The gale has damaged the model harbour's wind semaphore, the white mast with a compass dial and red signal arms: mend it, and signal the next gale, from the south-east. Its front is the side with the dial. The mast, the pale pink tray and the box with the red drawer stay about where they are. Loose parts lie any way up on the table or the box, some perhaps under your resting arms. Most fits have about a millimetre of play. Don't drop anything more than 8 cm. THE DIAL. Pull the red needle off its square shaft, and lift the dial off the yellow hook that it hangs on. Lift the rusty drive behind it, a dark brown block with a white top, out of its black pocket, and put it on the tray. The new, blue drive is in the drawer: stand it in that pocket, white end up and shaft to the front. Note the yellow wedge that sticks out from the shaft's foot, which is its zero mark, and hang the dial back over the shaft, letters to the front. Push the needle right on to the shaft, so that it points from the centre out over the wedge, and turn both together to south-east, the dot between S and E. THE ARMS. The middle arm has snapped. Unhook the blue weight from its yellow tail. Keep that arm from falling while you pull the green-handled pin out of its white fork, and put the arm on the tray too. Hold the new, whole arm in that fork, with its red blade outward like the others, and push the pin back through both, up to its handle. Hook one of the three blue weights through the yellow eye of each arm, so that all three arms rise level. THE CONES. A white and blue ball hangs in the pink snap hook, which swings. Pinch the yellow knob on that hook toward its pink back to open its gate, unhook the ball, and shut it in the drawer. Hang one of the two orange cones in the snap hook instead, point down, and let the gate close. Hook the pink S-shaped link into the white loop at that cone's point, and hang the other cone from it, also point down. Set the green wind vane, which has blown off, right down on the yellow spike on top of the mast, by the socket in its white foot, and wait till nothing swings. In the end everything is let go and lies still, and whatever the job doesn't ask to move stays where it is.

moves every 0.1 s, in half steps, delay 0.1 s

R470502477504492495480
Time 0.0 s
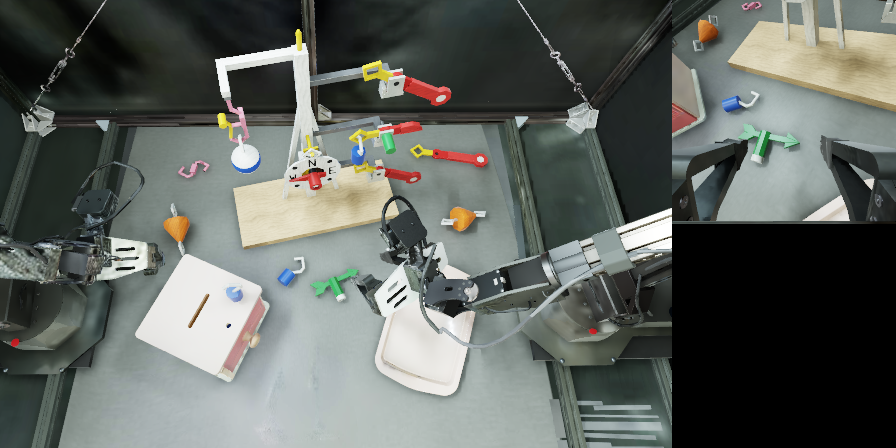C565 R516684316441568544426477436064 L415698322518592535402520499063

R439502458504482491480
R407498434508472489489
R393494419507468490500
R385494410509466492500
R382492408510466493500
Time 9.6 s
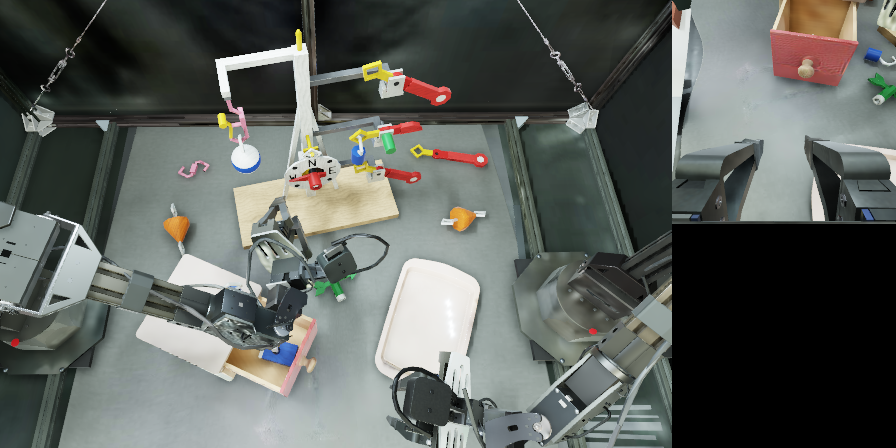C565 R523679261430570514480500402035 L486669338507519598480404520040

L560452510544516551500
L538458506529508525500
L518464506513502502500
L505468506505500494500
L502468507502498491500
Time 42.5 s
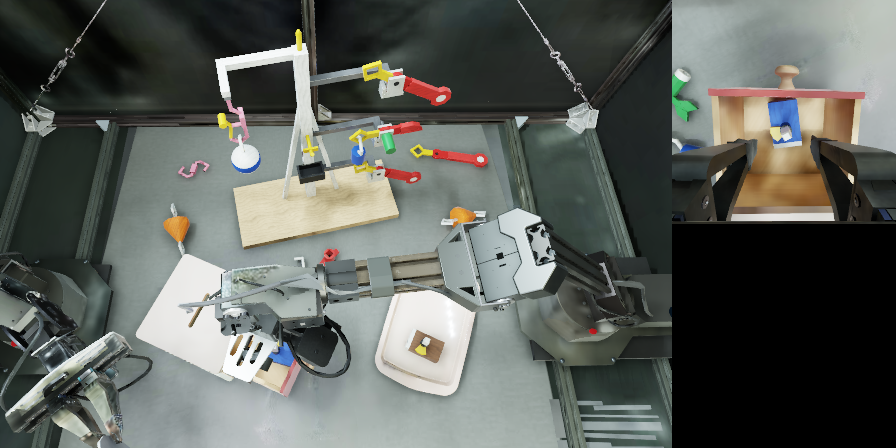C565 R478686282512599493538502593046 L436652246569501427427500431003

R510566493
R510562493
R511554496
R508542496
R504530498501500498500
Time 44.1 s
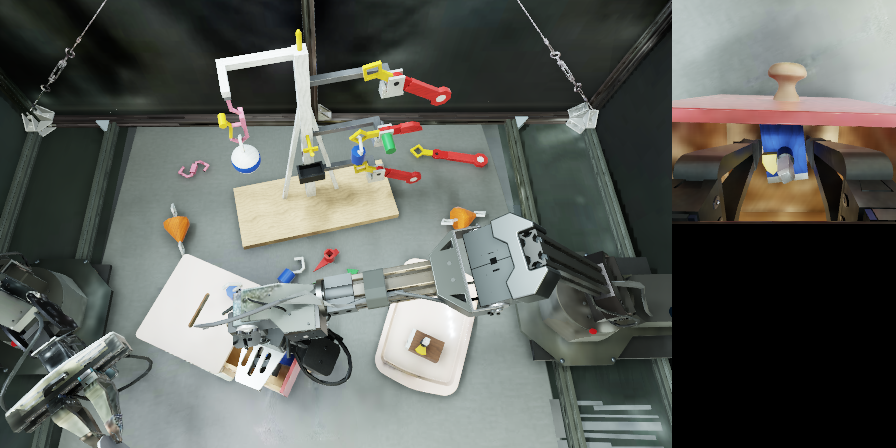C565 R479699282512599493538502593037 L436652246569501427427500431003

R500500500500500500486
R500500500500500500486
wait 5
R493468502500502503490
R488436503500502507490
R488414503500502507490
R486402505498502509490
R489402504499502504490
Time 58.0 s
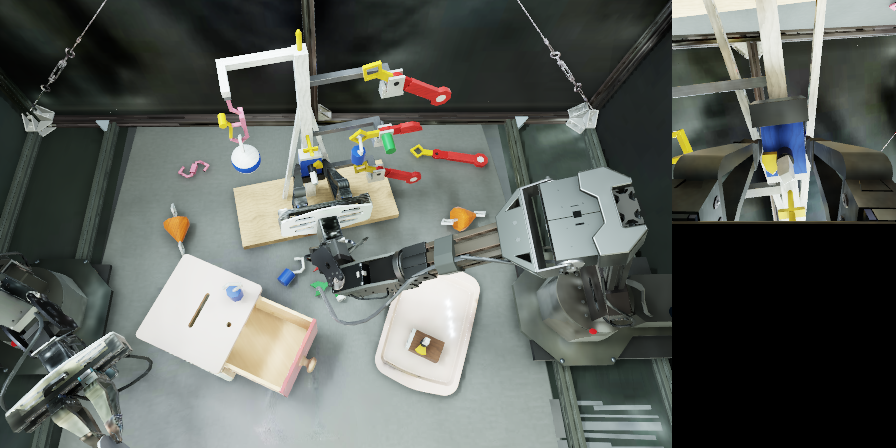C565 R491664356474512596596512525037 L436652246569501427427500431003

R499490502
R498490499
R498490499
R498492499
R500494500
R500494500
R500494500
R500496500
hold
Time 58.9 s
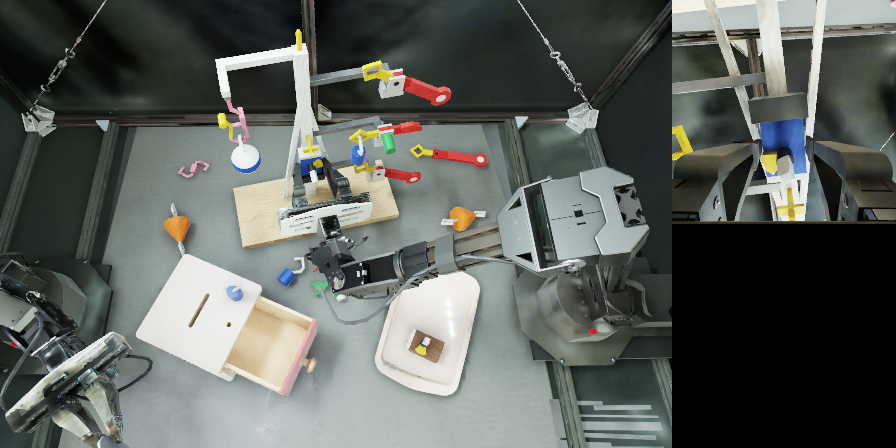C565 R491662356473511596596512525037 L436652246569501427427500431003

hold
R502504501
R502506501
R500506500500498500490
R500504500500498503490
R500506500
R502506501
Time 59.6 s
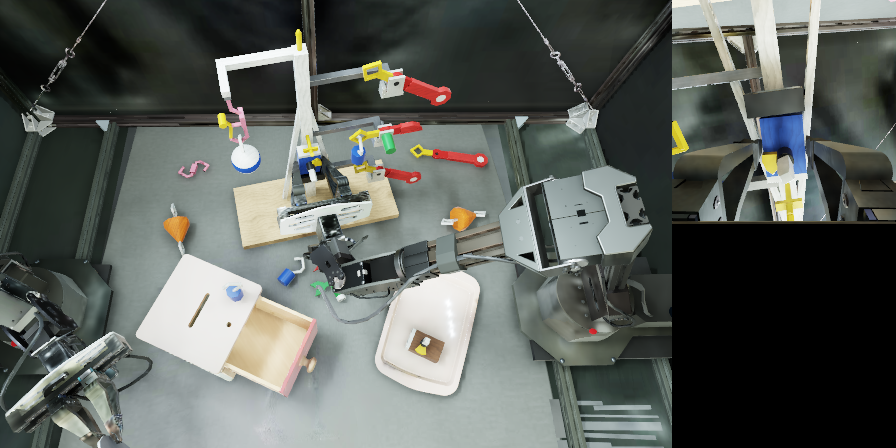C565 R491662356473511596596514526037 L436652246569501427427500431003

R502506501
R502506501
R500504500
R502504501
hold
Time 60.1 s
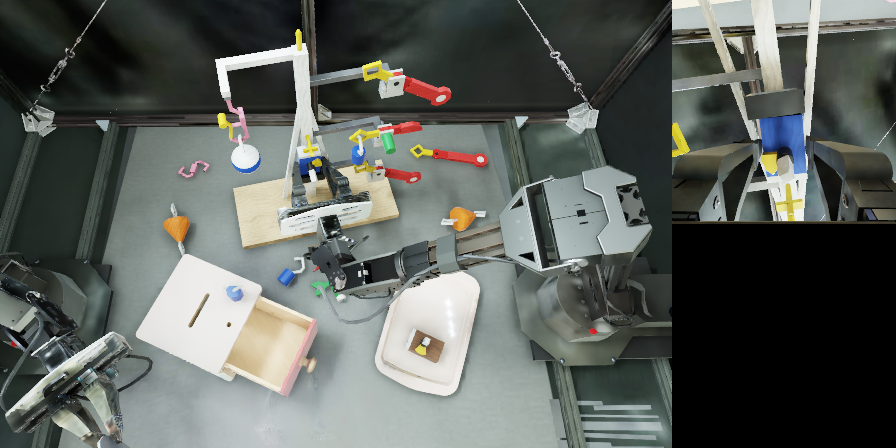C565 R491662355472511595595514526037 L436652246569501427427500431003

hold
R502502501
R503502502500500497490
hold
hold
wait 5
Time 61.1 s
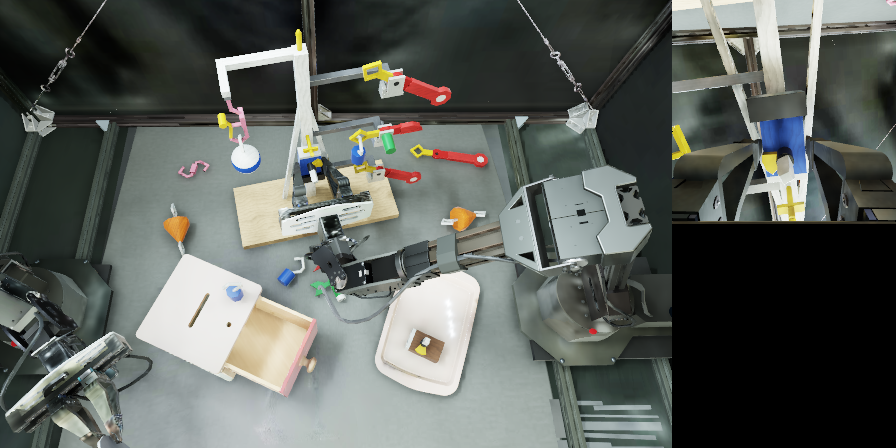C565 R491663356472511595596513527037 L436652246569501427427500431003

R502502501
R502506501
R501506498
R502506501
R500504500
R501504498
R502506501
R502504501
R502506501
R500506500
R502506501
R502506501
R500504500
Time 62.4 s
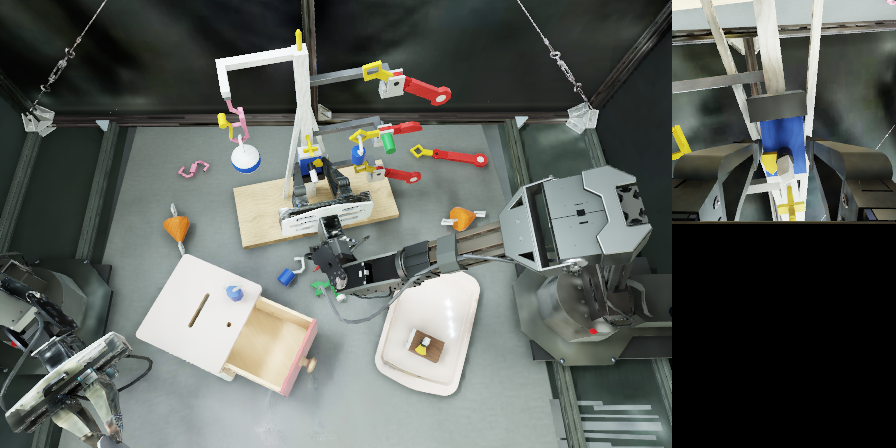C565 R491663356472510595596513526037 L436652246569501427427500431003

R500504500
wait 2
R502504501
hold
R500506500497502500490
R500504500
R498504499
R497494498
R496490499
R497492498
R497492498
R497492498
R497492498
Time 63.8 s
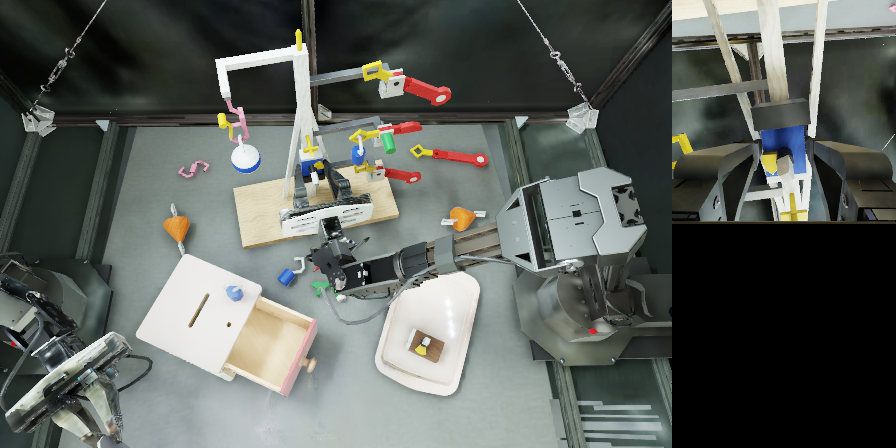C565 R492664356473512596596513525037 L436652246569501427427500431003

R498494499
R497496498
R498496499
R497496498
R498496499
R498496499
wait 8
R501504498
R504512498503498500490
R501514498502498501490
R499514502
R499514502
R500516500
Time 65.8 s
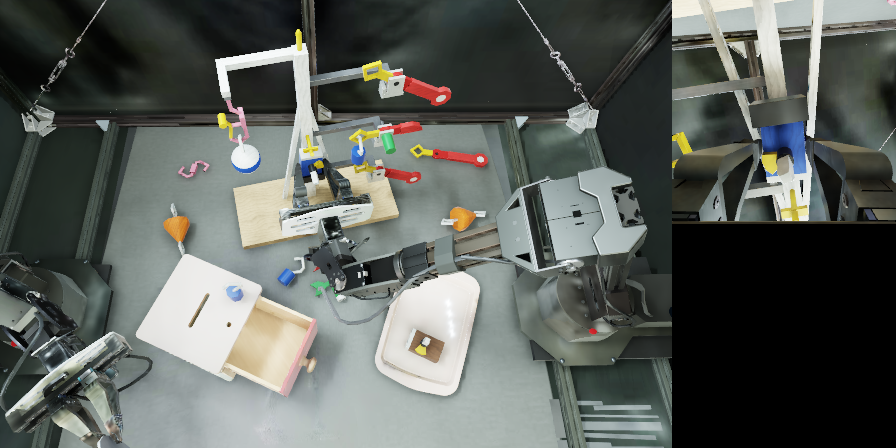C565 R491664356473511596596515525037 L436652246569501427427500431003

R498514499
R498514499
R498514499500498497514
R500514500500500497512
R500516500500500497508
R503516502
R504512501
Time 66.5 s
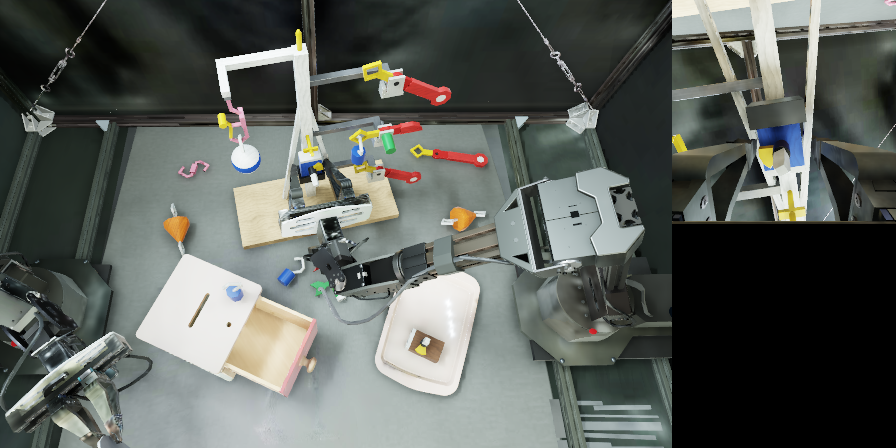C565 R491665356472510595595514526047 L436652246569501427427500431003

R503506500
R503506500 L527480528496486495497
R502504501 L553462553492474491497
R508498476500498500500 L579450581495462486497
R515494451500496500500 L587450591501458483497
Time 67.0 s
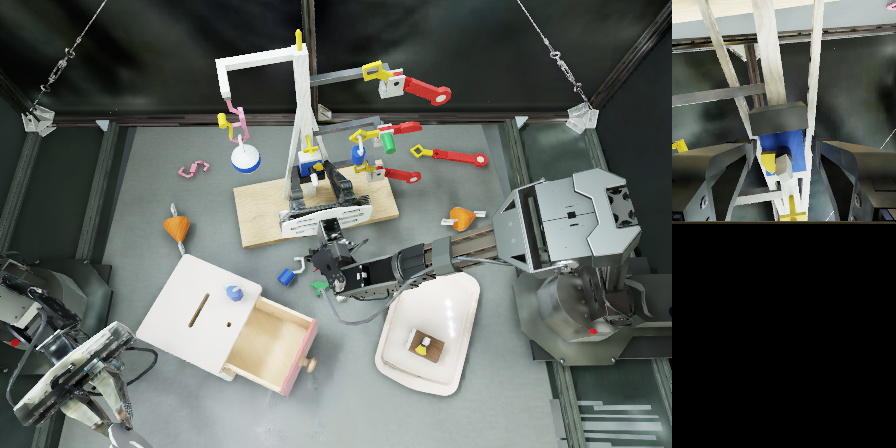C565 R492666356473511596596514525047 L443648254577497436436501423003

R523478440499492504500 L585456600517456478497
R526458439496488512500 L578462605531454473497
R539430465491496521500 L575474613544454476497
R548410484487506528500 L572486617550454478497
R564386498482512537500 L568500622552456484497
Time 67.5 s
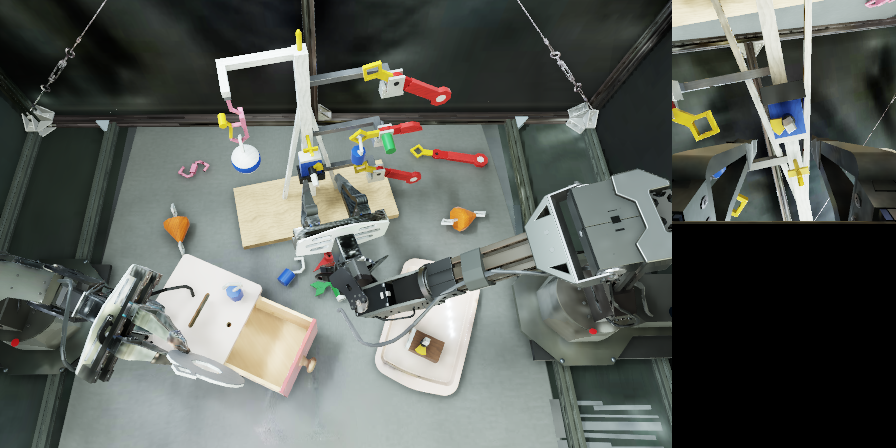C565 R498656346469512594593524527047 L460642277593493464468532411003

R576372505482514544500 L564506621551458489497
R586364510480512550500 L558512622542462494497
R588364514478510551500 L554522621533464500497
R591370526481510548500 L550528623513466502497
R592376537484508548500 L546532621499468504497
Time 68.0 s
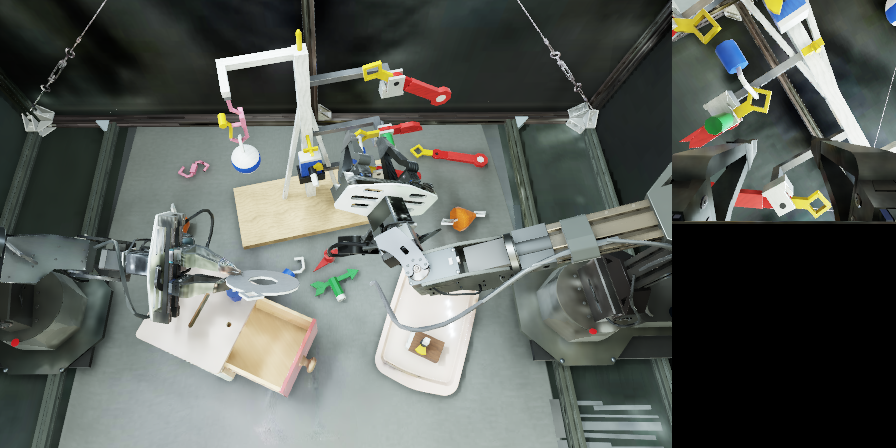C565 R516627348472516595580559513047 L472648303600498491494557418003

R597386561489510544500 L542540620475470503497
R596396575491510541500 L540554619454470505497
R595406590498512536500 L541552614437472497497
R593408599503512532500 L544556611429472494497
R590418603509512524500 L542540603438474488497
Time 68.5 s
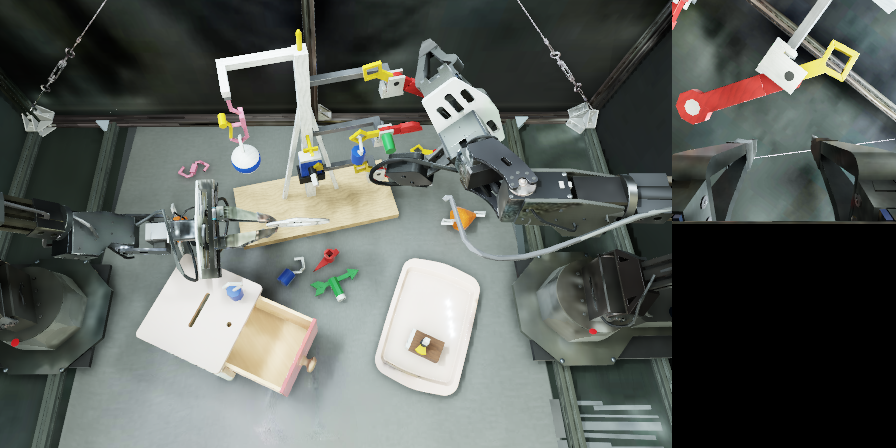C565 R538604365476513596558582503047 L482661328599503513512523403003

R586424601514512518500 L541524594448478486497
R575440590514510511500 L527506561471486488497
R566452578514508505500 L511494531489492494497
R536470545509504502500 L503490512
R511486521 L501488506
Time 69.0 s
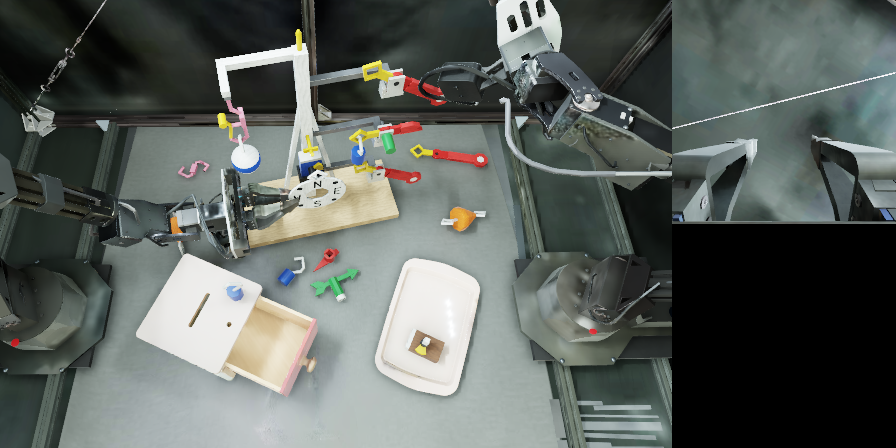C565 R556593384484504599551586505047 L487666339597503522522500402003

R492492504 L501486506
R492494501 L502486504
R492494501 L502486504
R492494501 L500488503
R493496502 L499490502
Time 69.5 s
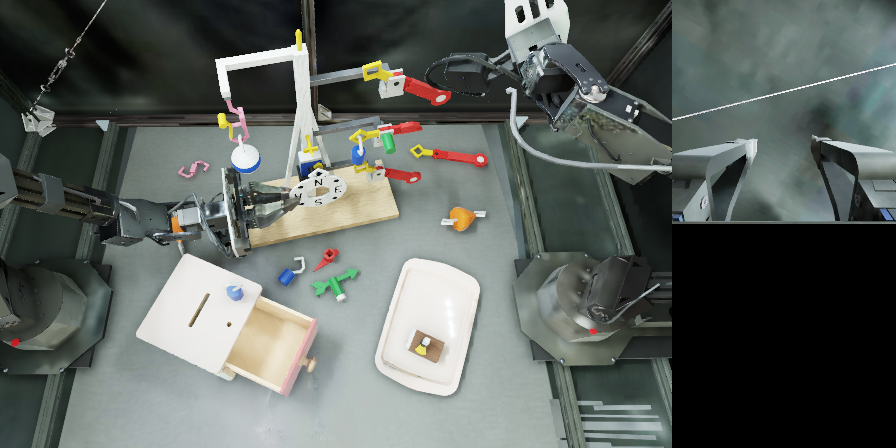C565 R556592384484503599551586506047 L488665340597503522522500403003

R494500501 L500494500
hold
hold
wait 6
L497498508501502498497
L495496514
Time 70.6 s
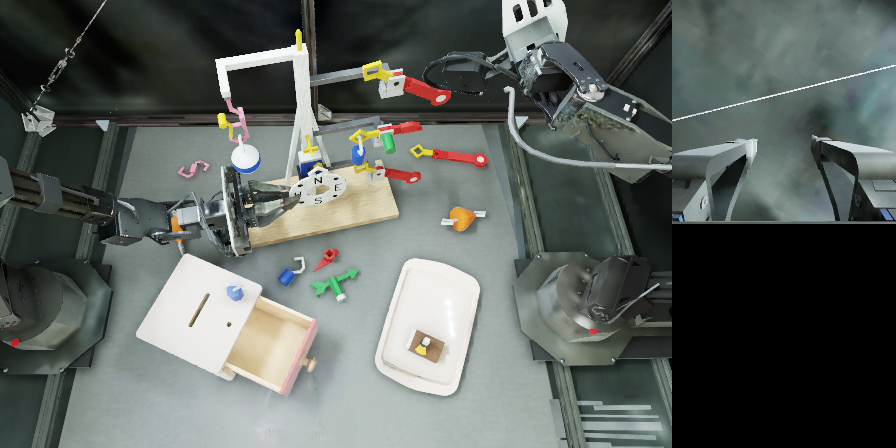C565 R555592384484503599551586506047 L488664340597502522522500402003

L491488521502500497497
L494482518504500495497
L496486515502500497497
L499496512
L500504510499502502497
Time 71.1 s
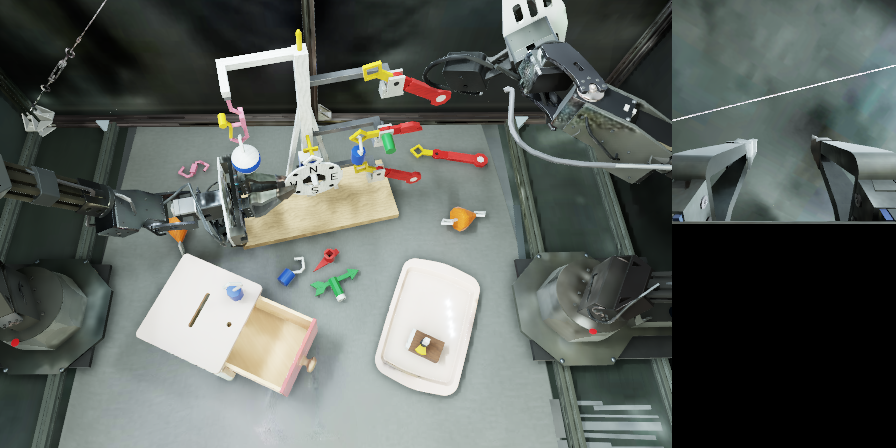C565 R555592384484503599551586506047 L486662344597500523523500403003

L500506507
L501504506
L502504501
L502506501
L503504500
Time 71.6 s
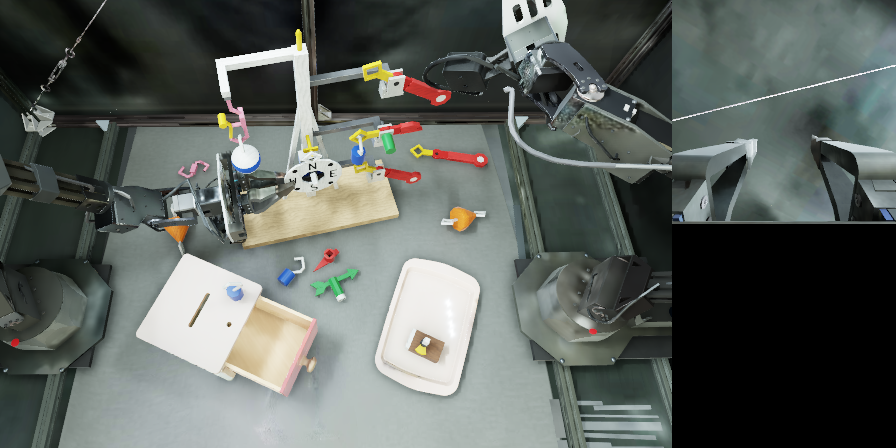C565 R555592384484503599551586506047 L486662345598500522522500402003

L503504500
L503506500
L500504503
L499504504
L498504506
L497504508
L498502509
L500502507
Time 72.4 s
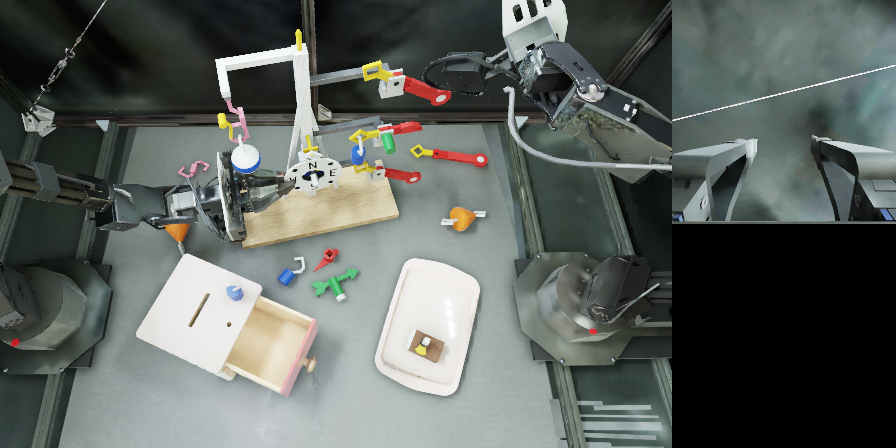C565 R555592384484503599551586506047 L486662346598500522522500402003

L500506507
L498508509
L498506506
L499504504
L498506506
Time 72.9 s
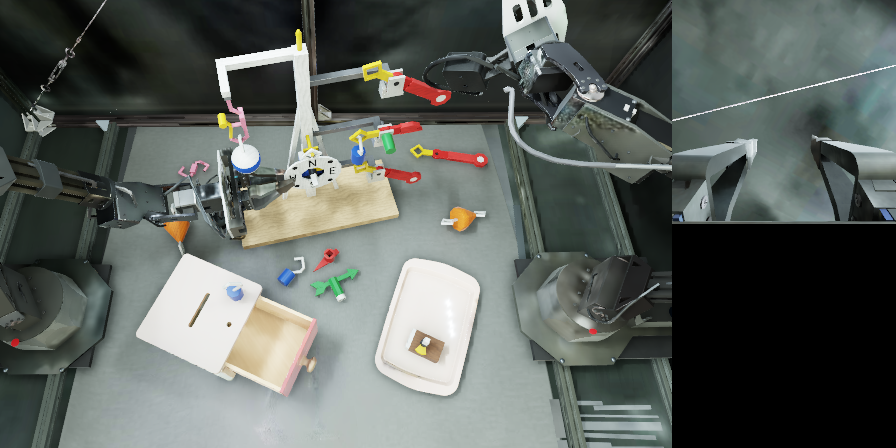C565 R555592384484503599551586506047 L485663347598501522522500402003

L498506506
L498504506
L498502506
L497504508
L498502506
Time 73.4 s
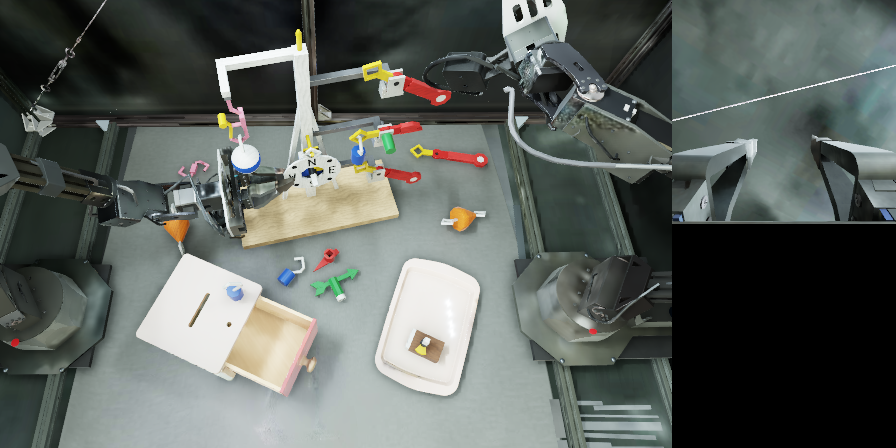C565 R555592384484503599551586506047 L485664348598501522522500402003

hold
hold
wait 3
R484530475478494519493 L498508499
R468558450457486537493 L496516495499498504497
R452584421438482546495 L500512497
